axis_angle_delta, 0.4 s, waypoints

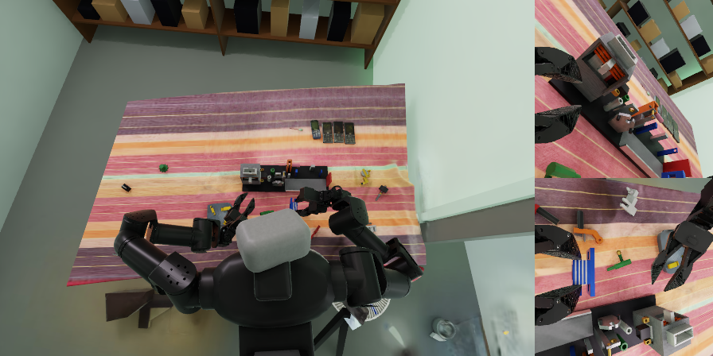R 278 -124 156, 7 53 -84, 99 -15 -1, 37. L 347 88 92, 79 -44 -43, -61 -67 -43, 32. Camera 66 0 1286, 30 0 -96, -5 -100 -2

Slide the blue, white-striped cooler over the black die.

right position: 2.0 1.1 1.8; rotation: 0.29 -0.53 0.80 0.9; gripper: 0.0
left position: 0.0 0.0 0.0; rotation: -0.38 0.79 -0.47 0.1; gripper: 3.3
